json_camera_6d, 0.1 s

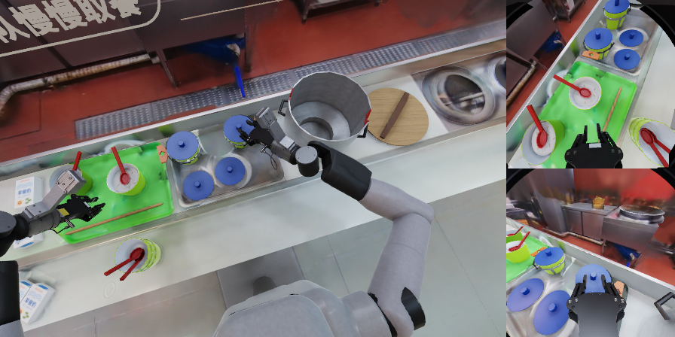R -26 -139 807, -69 -46 56, 67 -70 25, 35. L -488 108 747, 19 -11 98, 72 69 -7, 22. Camera 845, 0 -34 -94
{"right": {"position": [-0.026, -0.139, 0.807], "rotation": [-0.281, -0.545, -0.790, 0.665, -0.704, 0.249], "gripper": 0.035}, "left": {"position": [-0.488, 0.108, 0.747], "rotation": [0.665, -0.717, -0.209, 0.722, 0.689, -0.066], "gripper": 0.022}}

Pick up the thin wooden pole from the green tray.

{"right": {"position": [-0.025, -0.139, 0.807], "rotation": [-0.282, -0.546, -0.789, 0.665, -0.704, 0.249], "gripper": 0.036}, "left": {"position": [-0.495, 0.113, 0.757], "rotation": [0.699, -0.690, -0.189, 0.690, 0.720, -0.080], "gripper": 0.022}}
